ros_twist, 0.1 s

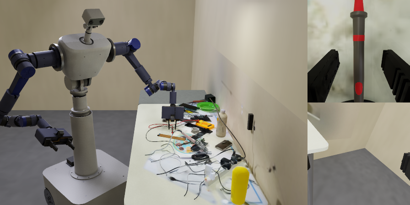R 588 -441 205, 98 -2 -19, 5 -95 32, 82. L 537 371 24, 16 -19 -97, -74 -68 1, 36. Base. Camera 1700 -944 849, -67 66 -34, 70 72 0

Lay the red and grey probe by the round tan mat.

right_twist: {linear: {x: 0.000, y: 0.000, z: 0.000}, angular: {x: 0.00, y: 0.00, z: 0.00}}
right_gripper: {position: 0.082}
left_twist: {linear: {x: 0.004, y: 0.004, z: -0.016}, angular: {x: 0.00, y: 0.00, z: 0.00}}
left_gripper: {position: 0.037}
cmd_vel: {linear: {x: 0.000, y: 0.000}, angular: {z: 0.00}}
